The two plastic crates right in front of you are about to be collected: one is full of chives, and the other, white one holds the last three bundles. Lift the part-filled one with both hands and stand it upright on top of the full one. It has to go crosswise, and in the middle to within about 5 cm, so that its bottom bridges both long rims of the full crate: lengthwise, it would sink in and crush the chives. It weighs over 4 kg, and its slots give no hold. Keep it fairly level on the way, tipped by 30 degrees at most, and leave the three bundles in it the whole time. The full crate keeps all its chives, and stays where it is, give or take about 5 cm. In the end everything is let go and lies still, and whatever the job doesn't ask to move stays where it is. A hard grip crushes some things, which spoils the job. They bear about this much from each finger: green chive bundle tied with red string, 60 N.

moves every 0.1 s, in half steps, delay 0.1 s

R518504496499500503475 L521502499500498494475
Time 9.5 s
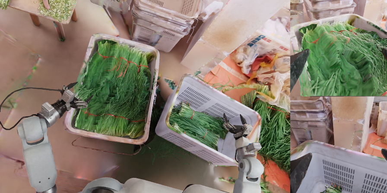C565 R674720328503525597600497498102e662732171 L476724347558528577580498440102e454741210

R535510490497502503475 L544504497499498485475
R558514484496504506481e532456476 L568504495497498480482
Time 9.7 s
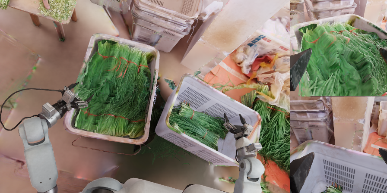C565 R676721328502526597600498498089e662731170 L478725347558526577581495441089e457742210

R562514482493504509495e541442473 L575502497497496480495e536516475
R560516483491504503500 L567500497500496483500e522504471
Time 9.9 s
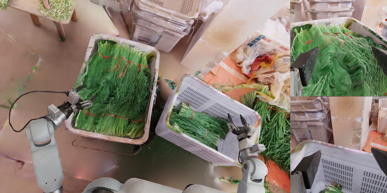C565 R681722326502527596600501498077e665728168 L484725347558523578581489443078e461744208

R558514484491504505500 L566508494497496486500
R561512481492504507500e531450485 L571510496497496484500
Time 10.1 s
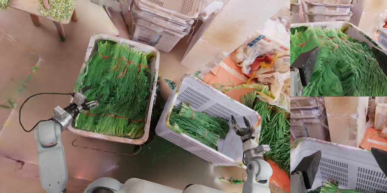C565 R686723325503530595600503496077e668723167 L490726347558520579582484444078e464745206

R571510479490506508500e538436482 L582504497496496482500
R548510485492504503500 L552500498498498488500e499492479
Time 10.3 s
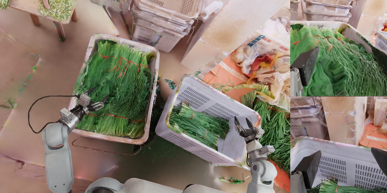C565 R692724323503532595600506495077e670719166 L497727347557518580582478447078e468747204

R546510486491504505500 L552498497499498490500e485484476
R553508483491502510500e530444494 L562516495495496491500
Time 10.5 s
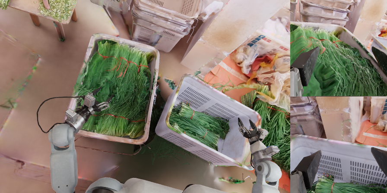C565 R697725322504535594600507493077e673715165 L502727347557516581581474448078e470747202

R573504478489504510500e538428493 L585512493495498485500
R550508485491504503500 L552504498497498491500e500496489
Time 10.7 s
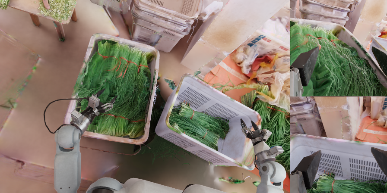C565 R702725320502538592599511493077e675710164 L508729346556515581581470450078e471747200

R546510486491504505500 L551502499497498491500e484490491
R553508483489502510500e524444502 L563514499493498492500
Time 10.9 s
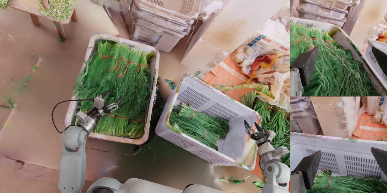C565 R707726319503541591599512491077e678705164 L513729347555514582581466451078e473748199

R573504478488504513500e531430504 L582514497492498488500
R550504485491504505500 L551502499495498493500e494496500
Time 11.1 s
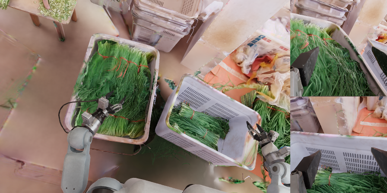C565 R712726317501544590598517490077e680701164 L519731347555515582580462454078e473747198

R547508483492504507500 L552502498495500493500e478492504
R553508481491502510500e521450512 L563514499492498494500
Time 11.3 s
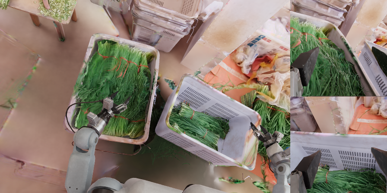C565 R716727315501547588598519489077e682696165 L524731347554515583580459455078e475748199

R573504478489504512500e525436517 L582514498490498491500
R548508485492504507500 L553500500495500493500e486500514
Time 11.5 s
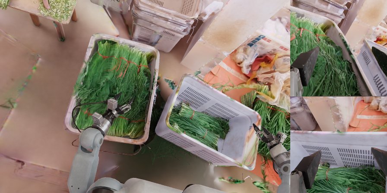C565 R722727314499550587597522488077e684692166 L530734347554517583579456458078e475748199

R548512485492506507500 L551502501496502495500e469496521
R552512484489504512500 L560516502490500497500
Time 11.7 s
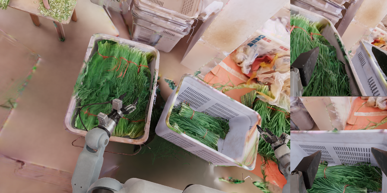C565 R726728312499552585596525486077e686688168 L535734347554517583578453459078e475749201

R569510480490504514500e521446531 L581516501489500493500
R548508485494504508500 L551504501494500496500e486502526
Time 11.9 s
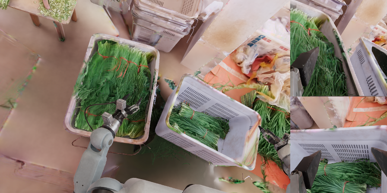C565 R731728311497555584594529484077e687684170 L541736347553519582578451461078e475750203

R548516485494506506500 L549506502494502496500e470500536
R548518485494504513500 L561516504491502499500
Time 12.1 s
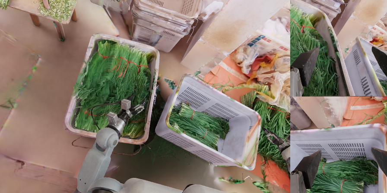C565 R736729309497556583593531482077e689680172 L546736348554520582577449462078e476751206

R564520482492506513500 L580518504488504496500
R548518485494506506500 L550510503492502496500e493506541
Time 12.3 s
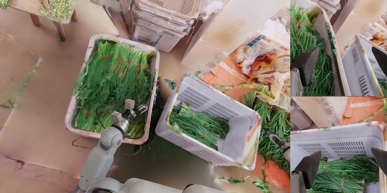C565 R740730309495557582591536481077e690677175 L553738348554523581576447464078e475752209

R544522487496506508500 L546512505490502497500e481502549
R545526488500508513500 L560522506487504500500
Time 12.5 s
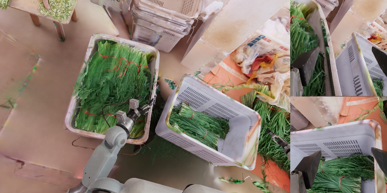C565 R745732307495558581590538479077e691673178 L557739348555525580575444465078e476753213

R561536481498510511500 L579518506487508498500
R540532482496506506500 L549510506491504499500e498504547
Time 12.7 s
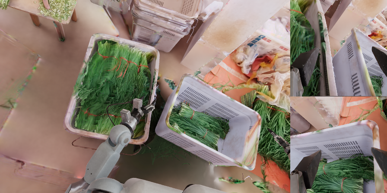C565 R749734307494557582587543477077e692670182 L564741349556528578575443467078e477754218

R538536487498508505500 L545512507491504499500e488500557
R538538493504512511500 L556522508488506502500
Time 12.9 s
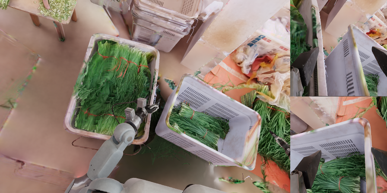C565 R753736306495557582586545474077e693667187 L568742350557530576574441468078e479755223

R546552486501512510500 L570522507485508501500
R534544484498508507500 L547512507489506500500e505500556
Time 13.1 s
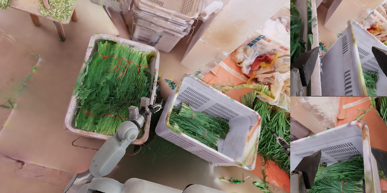C565 R756739306495554584582550472077e693666191 L574745350559535573574440469078e480755228

R526540489499508504500 L537510508492504501500e485492558
R522534496506510504500 L533514510493504505500
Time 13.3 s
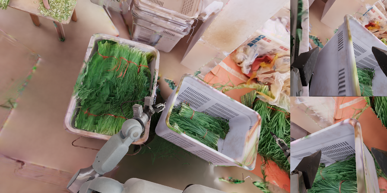C565 R760743305497554584580551470077e694665195 L579746351560537571573438470078e481756233

R518538496503510503500 L540512505492506501500
R515532495501508504500 L530510506492504501500e490490548
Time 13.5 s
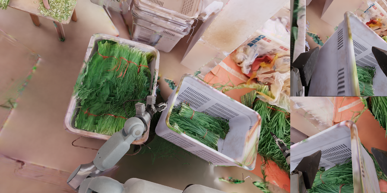C565 R762746304499552585578554468077e694666198 L582747351561539569573438470078e481755238

R510520499503506503500 L521510505494502502500e473484550
R508516499 L515508505499504503500
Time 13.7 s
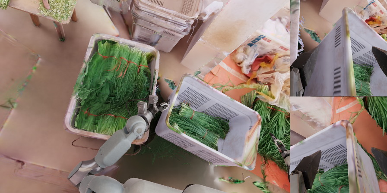C565 R763749304501551586577555467077e694667199 L585748352562541567572437471078e481754242

R506516500503504501500 L517508500496504501500
R508514504503504501500 L514506504e480484539
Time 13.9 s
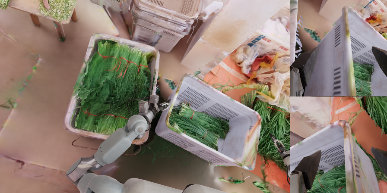C565 R764750304502550586576556466077e694668200 L587749352563542566573438471078e479753245

R505516502503504501500 L516504503496502501500e472480546
R505514502503504501500 L512508504
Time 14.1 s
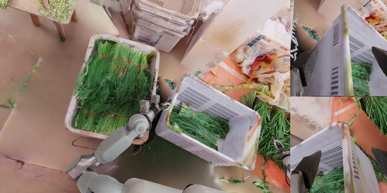C565 R765752304503550587575556465077e694669201 L588749352563543565572437472078e478752248

R503512501 L511504502498502501500
R503506501 L505504502e488490519
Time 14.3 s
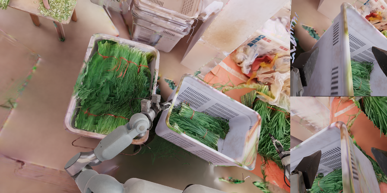C565 R765753304504549587574557465077e694670202 L589749352563544564572437471078e476751251

Le485490518
hold
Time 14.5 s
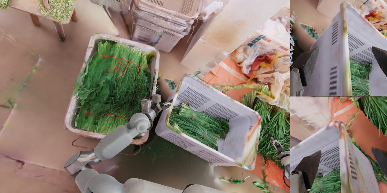C565 R765754304504549587574557465077e694670203 L590750352564544563572437471078e476750252

hold
hold
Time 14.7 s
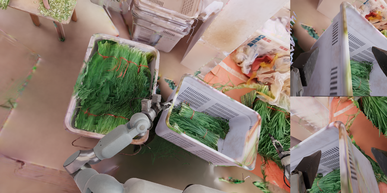C565 R766753304504549587574557465077e694670203 L590750352564544563572437471078e475750253

hold
hold
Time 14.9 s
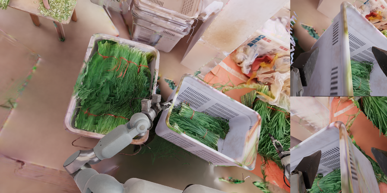C565 R765753304504549587574557465077e694670203 L590750352564544563572437471078e475750253

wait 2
R497512503 L513512500
R494522508502502499500 L526524501
R486540520 L543540502
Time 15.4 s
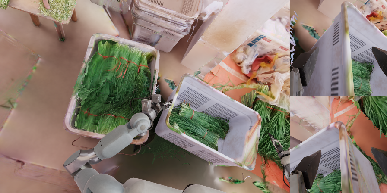C565 R765754305504548588574557465077e694671204 L591751353563544564573437472078e476750253

R480554528 L551546505e519500519
R475560537 L551550505e522500520
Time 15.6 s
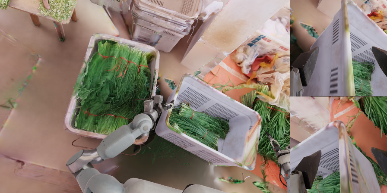C565 R764758307505547588574558465077e694672206 L595755353563544564572437472078e478751254

R481556530 L545546507
R488540519 L533532503
